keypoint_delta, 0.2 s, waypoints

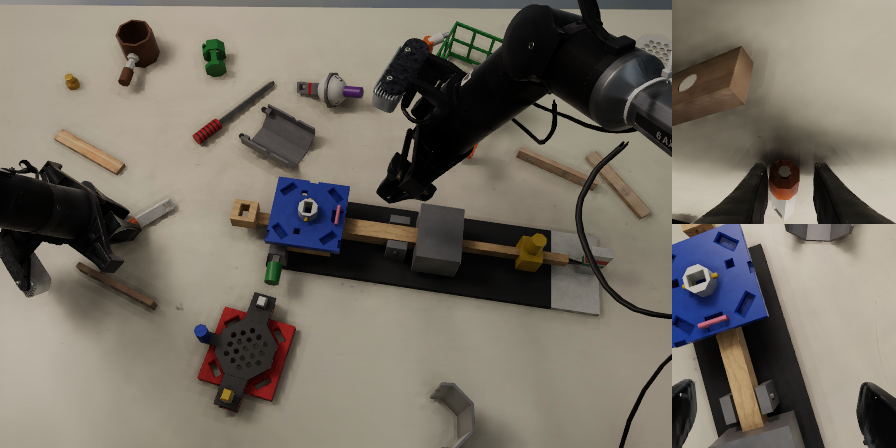R 84 575 363, -43 90 6, 46 15 87, 90. L -260 689 340, 42 86 28, -61 4 79, 26. Camera 705, 1 90 44, 100 -1 0

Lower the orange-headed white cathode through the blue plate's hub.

R500500500498499496502500503 L502501498503500495497500502
